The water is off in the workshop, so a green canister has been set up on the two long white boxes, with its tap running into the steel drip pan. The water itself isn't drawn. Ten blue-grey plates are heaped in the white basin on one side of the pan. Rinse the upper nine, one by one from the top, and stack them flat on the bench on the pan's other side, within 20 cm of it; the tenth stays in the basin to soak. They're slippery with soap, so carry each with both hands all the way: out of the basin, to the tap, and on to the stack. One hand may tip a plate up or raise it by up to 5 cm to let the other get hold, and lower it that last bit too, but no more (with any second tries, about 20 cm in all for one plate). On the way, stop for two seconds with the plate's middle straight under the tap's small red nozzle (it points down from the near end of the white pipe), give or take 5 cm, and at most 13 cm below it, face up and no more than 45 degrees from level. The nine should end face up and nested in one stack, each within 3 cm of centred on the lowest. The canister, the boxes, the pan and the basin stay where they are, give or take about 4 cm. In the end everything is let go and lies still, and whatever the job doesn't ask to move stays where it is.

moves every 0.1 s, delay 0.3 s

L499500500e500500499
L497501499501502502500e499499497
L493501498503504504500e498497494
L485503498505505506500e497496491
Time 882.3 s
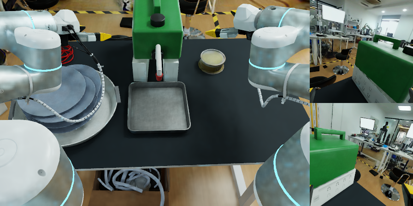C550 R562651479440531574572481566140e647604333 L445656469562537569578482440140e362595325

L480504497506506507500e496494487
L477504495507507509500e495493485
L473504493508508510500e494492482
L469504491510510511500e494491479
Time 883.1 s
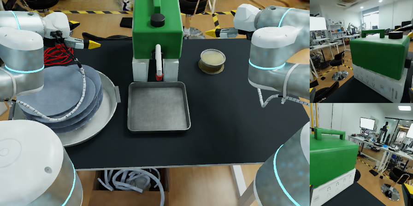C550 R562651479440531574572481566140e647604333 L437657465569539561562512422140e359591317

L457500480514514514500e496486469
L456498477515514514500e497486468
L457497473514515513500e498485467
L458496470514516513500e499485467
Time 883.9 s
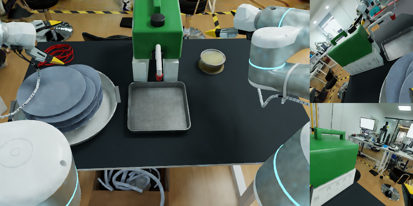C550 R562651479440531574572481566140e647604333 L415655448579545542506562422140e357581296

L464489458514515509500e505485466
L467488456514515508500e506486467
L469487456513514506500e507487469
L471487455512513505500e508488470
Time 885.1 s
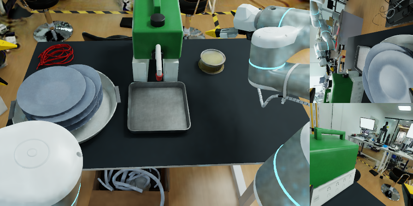C550 R562651479440531574572481566140e647604333 L391641399586550513452586485140e364567265

L494496490502502500500e502498494
L496499495e501499497
L498500498
hold
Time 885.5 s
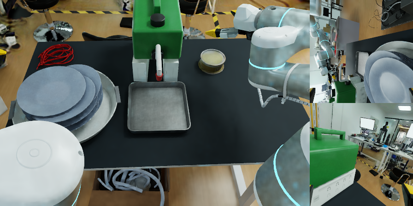C550 R562651479440531574572481566140e647604333 L389638391586550510451587494140e365565261

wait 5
R500501499e500500499
R501503497501498498500e501498498
R500506493502496496500e502496495
R502509489502495494500e504494492
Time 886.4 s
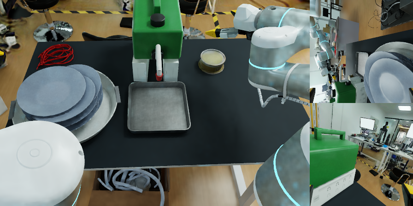C550 R562651479440531574572481566140e647604333 L388638390586550510450587494140e366565261

R502512485502494492500e505493489
R504516481504492490500e506491486
R505518478505490489500e507489484
R503517474504489489500e507487482
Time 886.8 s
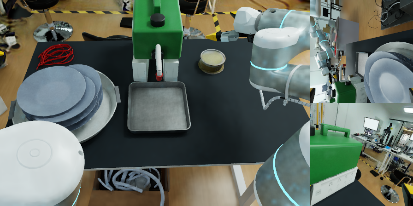C550 R562653477438533571567474570140e648602331 L388638390586550510450587494140e366565261

R504518472505488488500e507486480
R505520470507487487500e507485479
R504519467507487488500e507483477
R502517464507486489500e506482476
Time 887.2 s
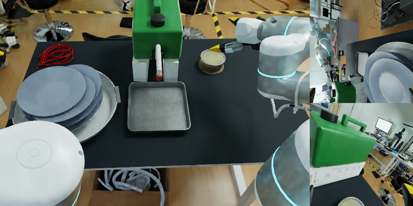C550 R562658470434537565553460575140e650599326 L388638390586550510450587494140e366565261

R502515462508485489500e506481474
R502513461509485490500e505481473
R500511460510485490500e504480473
R498508459511485491500e502480473
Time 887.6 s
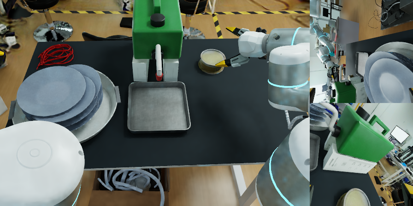C550 R563666456428543555524441577140e653591317 L388638390586550510450587494140e366565261

R496505459511485493500e501479472
R496502459511486494500e500479472
R496500460512486495500e499480472
R494497461512486496500e498481473
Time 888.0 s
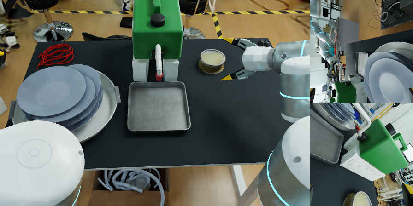C550 R562669441423545545497426568140e654584307 L388638390586550510450587494140e366565261

R494495463512488497500e497481474
R493493465512489497500e496482475
R491491466511490498500e496483476
R492490469512491499500e495484478
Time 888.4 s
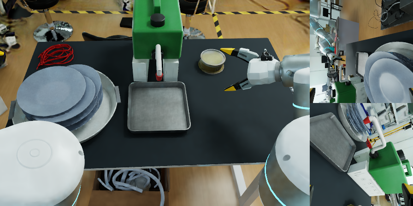C550 R560668426418543537478416550140e654576296 L388638390586550510450587494140e366565261

R492489473511492500500e495486480
R492490475509493500500e495488481
R493489479509494500500e495489483
R495490482508496500500e495490485
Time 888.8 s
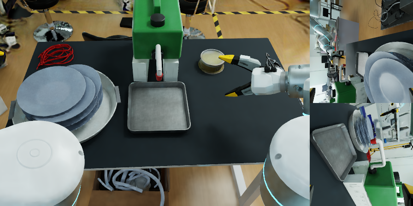C550 R556664414414539532470409529140e652569288 L388638390586550510450587494140e366565261

R496492485506497500500e496492488
R496494489504498500500e497494491
R498497494503499500500e498497495
R499499497e499499498
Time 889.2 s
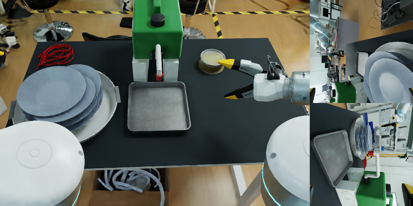C550 R554660406411535529467407514140e650566282 L388638390586550510450587494140e366565261

R500500498
hold
hold
hold
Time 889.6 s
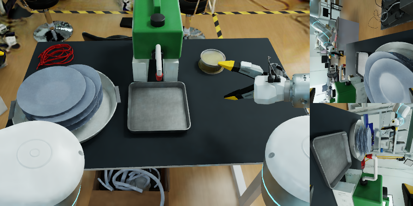C550 R553659404411534529467406510140e650564280 L388638390586550510450587494140e366565261

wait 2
R494500500500500500460 L499502501500500498460
R488501499500500500460 L498504501500500497460
R482500498500499501460 L497506502500499496460
R480499499500499501460 L497507502500500495460
R482500500500500500460 L497506502501500495460
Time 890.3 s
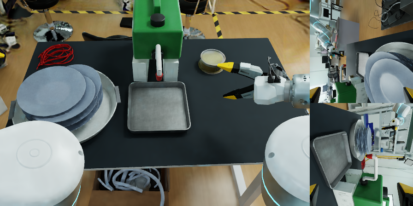C550 R552659404411535530467406511117e650565280 L388638390587549510451587495117e365566261

R481500499500499500460 L497507503501500496460
R481499499500499501461 L497506503500500496461
R482499500500499500475e505517506 L497506503500500495476
R488499499500499500491e504514503 L498504503500500497491
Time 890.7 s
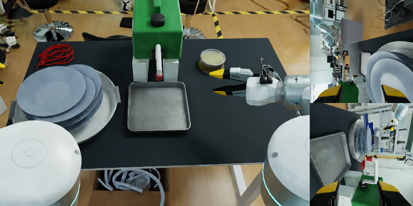C550 R546659403411535530467406511057e651568283 L387640390589543511457590495055e364570262

R488499500 L498505502
R488501500 L498504502500499499500
R481500499 L498505503
R480499499 L498507502
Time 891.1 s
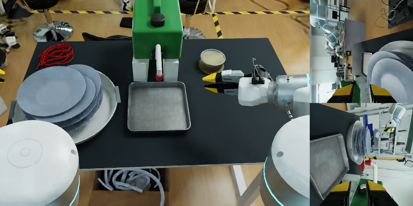C550 R541659403411535529467406511025e653573285 L386642391591539511461592495024e362573263

R481499499 L497506503
R482499499e504520509 L497506503501499499500
R482499499e504522509 L497507503
R483501499 L497507502
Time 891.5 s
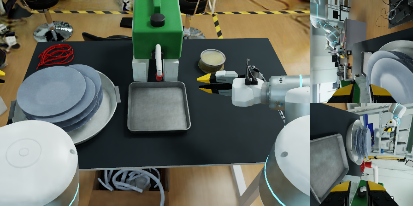C550 R536660403411535529467406511025e654577288 L386643391592538511462592495024e362574264

R488501499 L497504502
R487500498 L497504503
R486501499500501500500 L498506503500499499500
R482500498e502523512 L498507503
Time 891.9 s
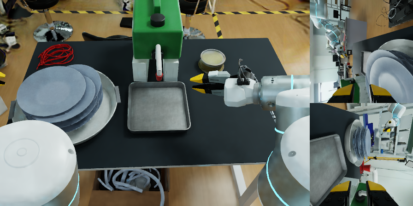C550 R530660402411535529467406511025e655584291 L385645391592537512463593496024e361576264

R479499496 L498507502
R483501498 L497506503500498499500
R482501498500500501500 L497506503
R481500498 L497507502
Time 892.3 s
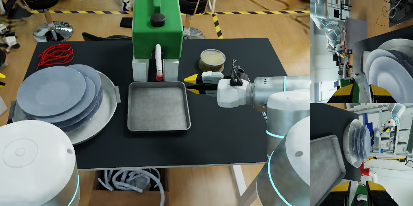C550 R525660402411535530467406511025e656589295 L384647392592537513464593495024e361577264

R481500498 L496506502500499499500
R487499498 L497504502
R488500498500501501500e499521508 L498505502501499500500
R486501499e498529510 L498505503501498500500
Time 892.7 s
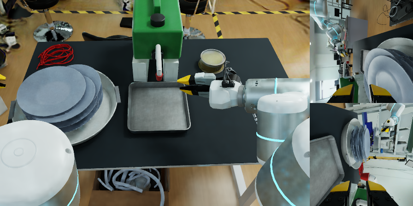C550 R519661402411534531468406511025e656597300 L383649392592536514465593495024e360579264

R482502498500502502500 L498506502
R485504501 L499506501500498498500
R483502499500502501500 L498506502
R483500499 L497506502500498499500
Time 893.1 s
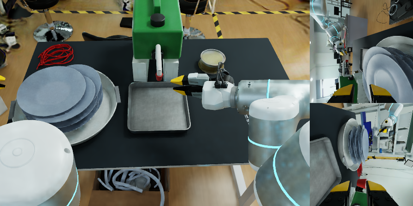C550 R514660401411533532469406512025e655605304 L382650393592536516465593495024e360580264

R480499497500502502500 L496506502501497499500
R482499498 L496506502501497499500
R485499497 L498504500
R488499499500502501500 L498504501
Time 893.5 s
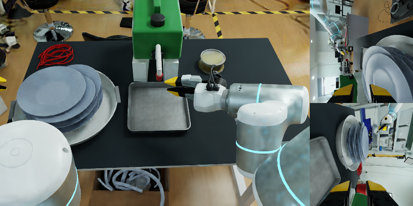C550 R509662401412532536470405513025e653616311 L382652393592534518466594495024e360582264

R487500500501505502500 L498504502500498499500
R480499497501505503500 L497506503
R481501497500505502500e480536521 L497506502500498498500
R481501498501504502500e479530522 L497506502501497498500
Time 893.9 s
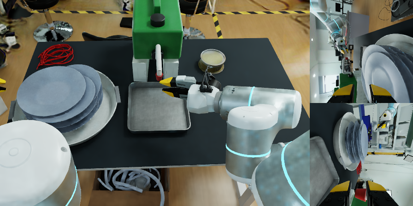C550 R505662401413531539472405513025e649626316 L381654393592533520467594495024e360583263

R483506499502504501500 L496507502501497499500
R485505500500504501500 L497506501
R483501499500504502500 L498505501500498499500
R483500499502505502500 L497505502
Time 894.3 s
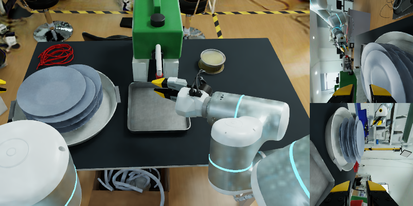C550 R498661400416528546476404514025e641641323 L380656394592531523469595494024e360585262

R481501499502505502500 L497506502500497498500
R482503499501505502500e465531517 L497506502501497498500
R482501500501505502500 L497507501
R483502500501506501500 L497507501500498499500
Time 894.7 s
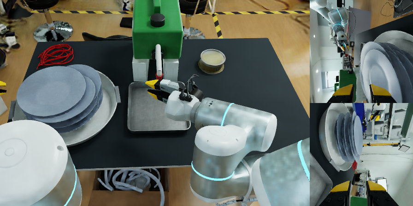C550 R493662400419525553480403515025e629655329 L379658394592530525470595494024e360587261

R486500500502504501500 L497505502
R485500499 L497505502500498499500
R487503500500501500500 L496505502501497499500
R485500500 L496506501501497499500
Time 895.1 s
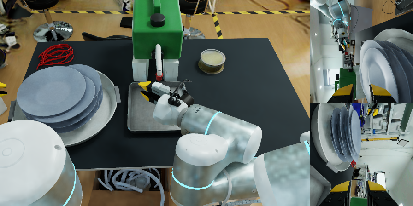C550 R488663400422523559483403516025e617666334 L379660395592529527472596494024e360589260

R484499500 L497506501
R484500501 L497506502500498499500
R484500501501501500500 L497506502500497499500
R484500501 L497506502500497498500
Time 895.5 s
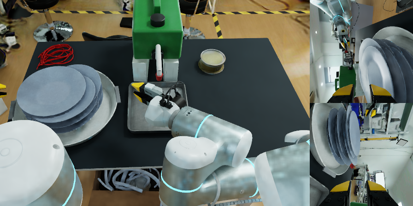C550 R481663399423522560485402515025e608671337 L378662395591528530473596494024e360591259

R484501500 L497506501
R491501501 L498505501
R490500501499498499500 L497504501500499500500
R488501501499496498500 L497505502501498499500
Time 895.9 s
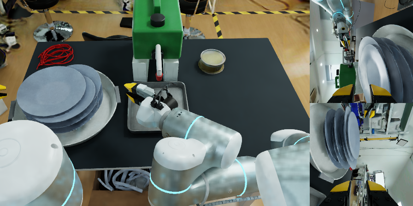C550 R475663398423521561485402515025e600674340 L377664395591526533475597493024e360593259

R485496500500495498500 L497506503
R484497499499494498500 L497507502
R484496500499494498500 L496506502500498499500
R485496501500494498500 L496506502
